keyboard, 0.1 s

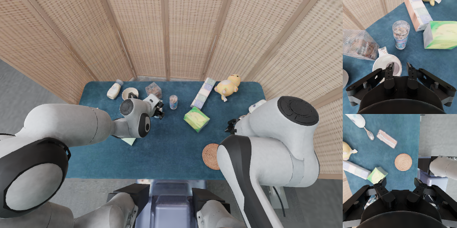R 234 552 104, 0 100 0, -5 0 -100, 85. L -82 775 344, 33 88 33, 71 0 -71, 38. Camera 869, -1 92 39, 100 1 0

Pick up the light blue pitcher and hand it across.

L> x4
